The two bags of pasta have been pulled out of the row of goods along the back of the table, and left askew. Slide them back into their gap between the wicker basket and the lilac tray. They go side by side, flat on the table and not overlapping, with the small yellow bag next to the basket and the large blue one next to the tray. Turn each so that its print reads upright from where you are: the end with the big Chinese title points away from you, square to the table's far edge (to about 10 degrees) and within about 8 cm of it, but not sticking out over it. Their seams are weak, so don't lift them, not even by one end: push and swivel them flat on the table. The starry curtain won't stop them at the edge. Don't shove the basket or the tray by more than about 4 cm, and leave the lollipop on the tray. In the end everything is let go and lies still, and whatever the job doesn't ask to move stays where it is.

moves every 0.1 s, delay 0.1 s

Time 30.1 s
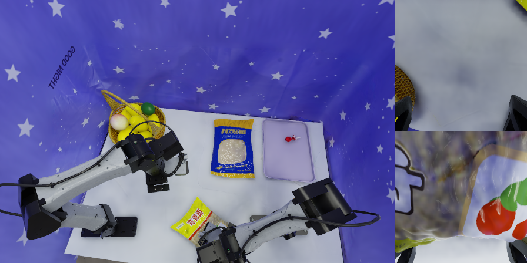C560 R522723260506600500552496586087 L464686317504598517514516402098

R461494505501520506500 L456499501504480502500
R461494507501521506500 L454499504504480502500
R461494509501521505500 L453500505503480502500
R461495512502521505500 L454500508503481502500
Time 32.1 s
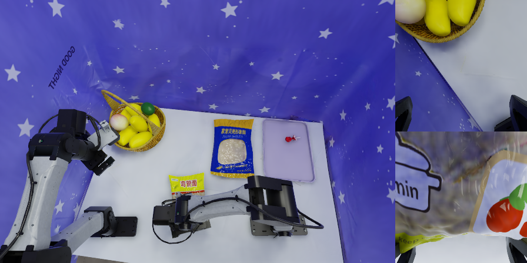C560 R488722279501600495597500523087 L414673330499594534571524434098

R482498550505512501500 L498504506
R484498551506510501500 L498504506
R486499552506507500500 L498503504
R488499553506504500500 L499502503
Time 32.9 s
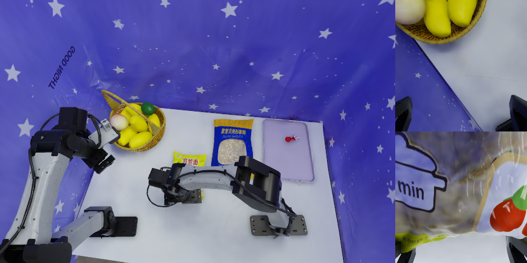C560 R482722303500600495600500505087 L413674331500595533571523433098

R493499555506500500500
R494499556506499500500
R495499556505499500500
R495500556505499500500
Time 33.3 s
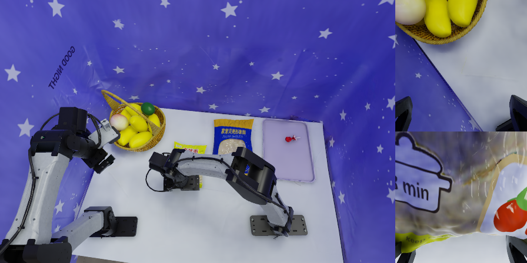C560 R480722315500600495600500502087 L413674331500594533571523433098

R496500556506499500500
R496500556506498500500
R497500556506498499500
R498500557505498499500
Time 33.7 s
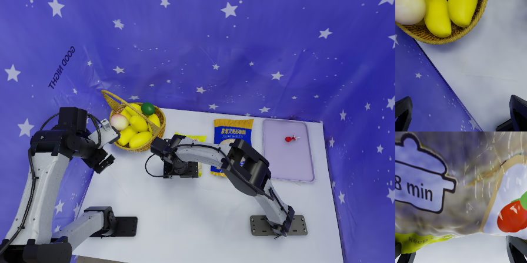C560 R479722327500600495600500501087 L413674331500594533571523433098

R499500557505498499500
R499500557506498500500
R500501556506498500500
R500501554506498500500
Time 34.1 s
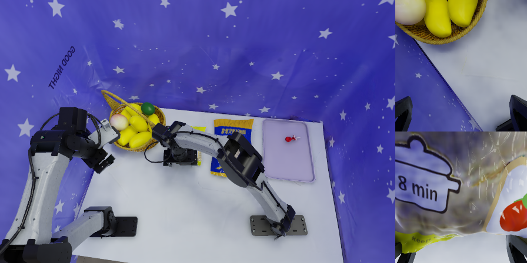C560 R479722339500600494600500501087 L413674331500594533571523433098

R501501548505498499500
R502501542505498499500
R503501528505498500500
R504501516505498500500
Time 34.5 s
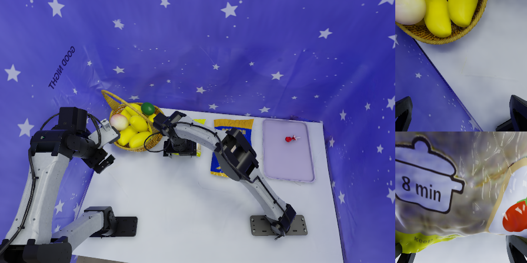C560 R478722348501600495600499501087 L413674331500594533571523433098

R505498505505498499500
R506494496504498499500
R506482494504499499500
R504470497505500501500
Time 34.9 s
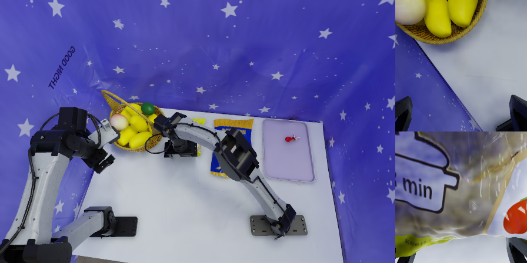C560 R479724347502600495600498502087 L413674331500594533571523433098

R499460497505500503500
R499463497504500503500
R497466500504500504500
R496468503504500504500
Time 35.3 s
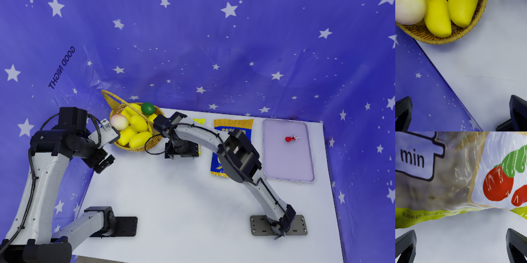C560 R481719345504600495600496503087 L413674331500594533571523433098

R495467504505500505500
R491464505506500506500
R491464506506500506500
R491464506506500506500
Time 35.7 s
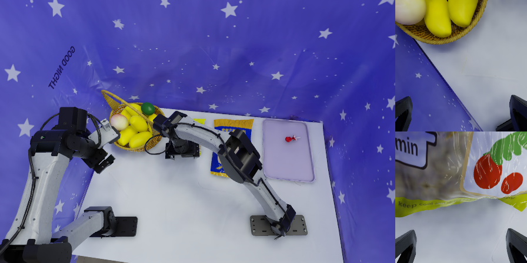C560 R482717344506600494600494503087 L413674331500594533571523433098

R492465506505500506500
R493466505505500506500
R492469506506500507500
R492472506505500506500
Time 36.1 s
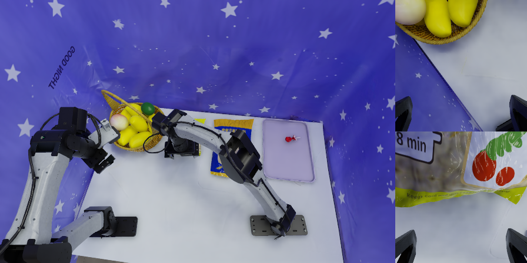C560 R481714344506600495600494503087 L413674331500594533571523433098

R493473506505500506500
R493475506505500506500
R493477505505500506500
R493477505505500506500
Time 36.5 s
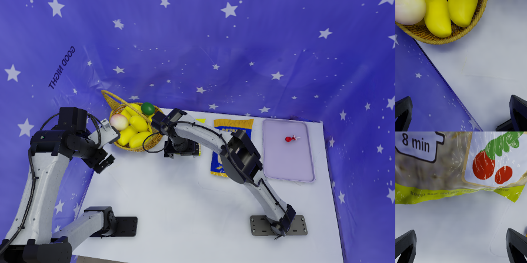C560 R481712344505600495600495503087 L413674331500594533571523433098

R494479505504500505500
R495485504503500503500
R498494502
hold
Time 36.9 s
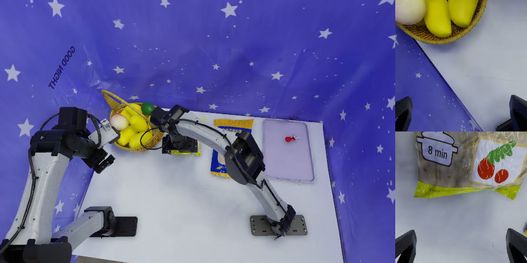C560 R479706345500600500600500503087 L413674331500594533571523433098

R502502499
R501502499
R501502499
R501502500
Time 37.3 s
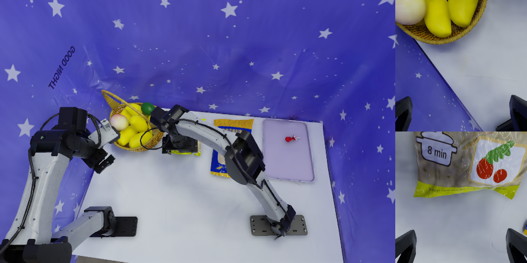C560 R479706345501600500600499503087 L413674331500594533571523433098

R500502500
R500502500
R500502500
R500502500
R500502500
R500502500
R500502500
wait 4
R508496500501500501500
R515491500502500502500
R533479499504500504500
R545465500507500507500
R556454502509500508506
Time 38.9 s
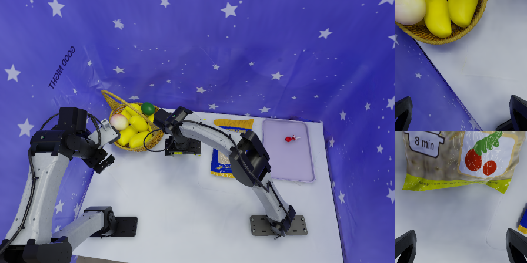C560 R484704343499600501600501503087 L413674331500594533571523433098

R561453504510499508506
R561459503509498507507
R560464501508498506500
R549474501507497504500
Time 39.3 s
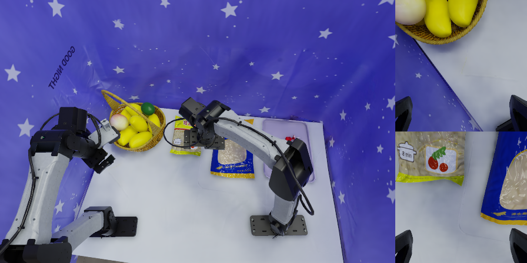C560 R502687343489599512599511501095 L413674331500594533571523433098

R538481500505497503500
R523494498502496501500
R514503498500497499500
R508508496498497499500
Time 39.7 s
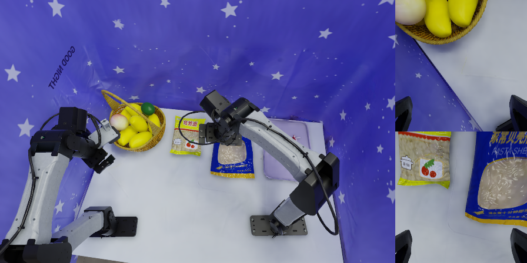C560 R512679344485597519599515502096 L413674331500594533571523433098

R507508497498498499500
R507507497
R507506497
R504504498
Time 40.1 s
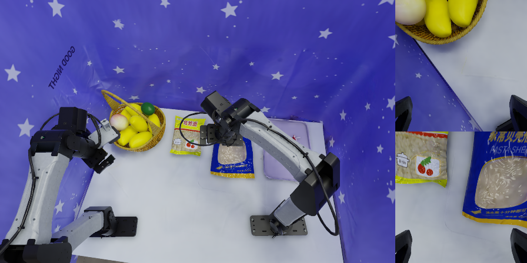C560 R514680343486597518599514503096 L413674331500594533571523433098

R501501499
hold
hold
hold
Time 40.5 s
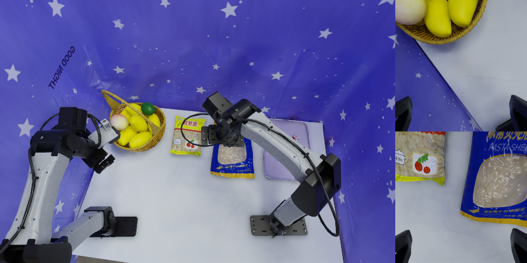C560 R514681343485597517599514504096 L413674331500594533571523433098

hold
hold
hold
hold
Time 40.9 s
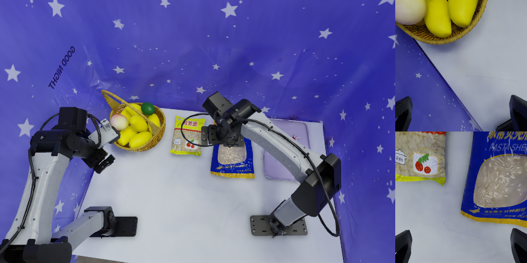C560 R514681343485597517599514504096 L413674331500594533571523433098

hold
hold
hold
hold
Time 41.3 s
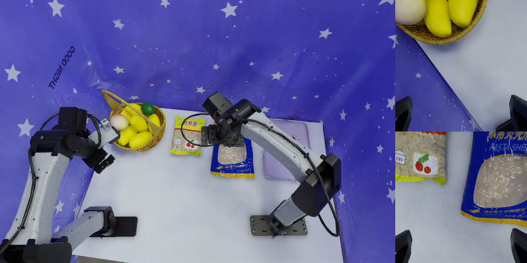C560 R514681343485597517599514504096 L413674331500594533571523433098

hold
hold
hold
hold
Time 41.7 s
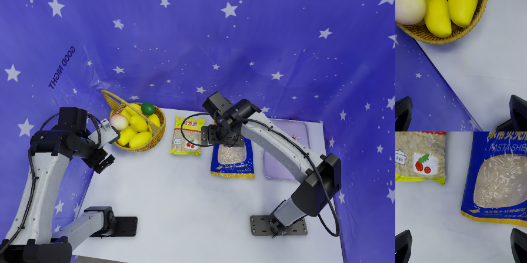C560 R514681343485597517599514504096 L413674331500594533571523433098

done
